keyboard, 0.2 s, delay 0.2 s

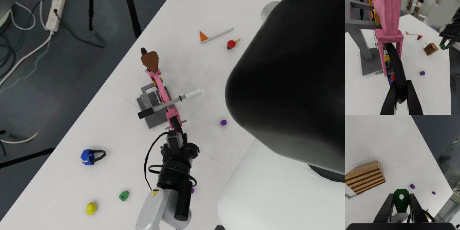R 301 787 252, -2 90 -43, 8 -42 -90, 29. L 33 758 44, 16 48 86, 94 -34 1, 16. Camera 928, 0 99 16, 100 0 0

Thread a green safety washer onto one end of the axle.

R> a42 f1 s25 i2 q2 j10 x29 L> x16
